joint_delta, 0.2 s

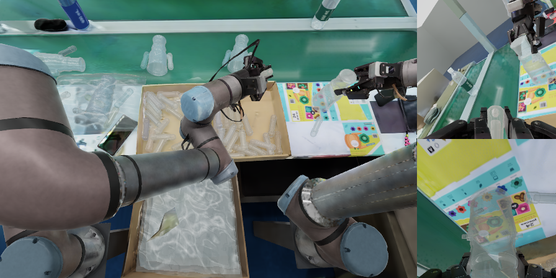R joints 42 -81 115 -110 -53 -113, 509 -510 134, 32 56 -76, -87 49 0, 59. L joints 26 -57 106 -209 -80 -139, 505 -221 219, 57 -74 -35, -72 -24 -65, 24. Camera 86 -9 757, 35 -3 -94, -4 -100 2

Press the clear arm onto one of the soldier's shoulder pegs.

R500497496507500500460 L495503502494517472477
